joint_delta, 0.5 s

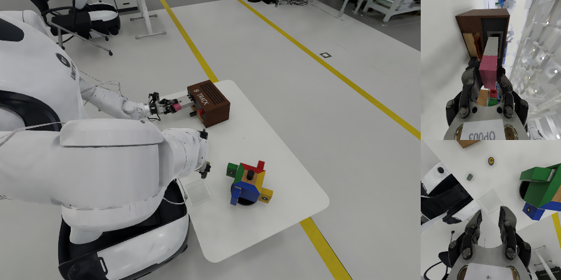R joints 23 -54 -62 -108 11 3 23, 390 -182 187, 18 25 -95, 82 -57 0, 38. L joints 97 -59 -56 -70 -30 -36 19, 439 313 95, 99 0 -10, 10 0 99, 28. Camera 281 -559 865, 24 57 -78, 92 -39 0

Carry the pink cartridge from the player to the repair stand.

R500500500500500500500499 L524513508417530542531484
